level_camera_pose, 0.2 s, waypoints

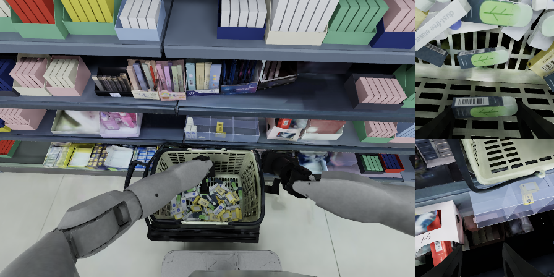R 221 674 317, -12 71 69, -97 -24 7, 39. L -15 963 363, 3 97 22, -100 4 -5, 60. Base. Camera 1260, 0 87 50, 100 0 0
R555668329488571569403476507039 L496741341503597522400504495060 B500500500

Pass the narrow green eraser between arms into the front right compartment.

R555668329487571570403476507041 L501728336520597514403522489051 B500500499
